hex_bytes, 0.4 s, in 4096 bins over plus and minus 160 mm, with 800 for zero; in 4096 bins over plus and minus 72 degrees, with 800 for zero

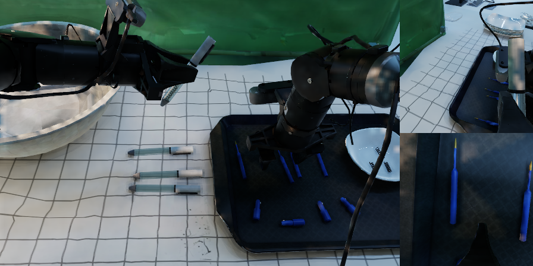R 159 467 368, -1 99 14, 98 -2 19, 56. L -12 300 402, 89 30 34, 39 -9 -92, 13. Camera 518, 2 74 67, 100 -3 0

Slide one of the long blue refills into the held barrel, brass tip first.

7F292C8DC8047FC813D4F800800800800800800FFF
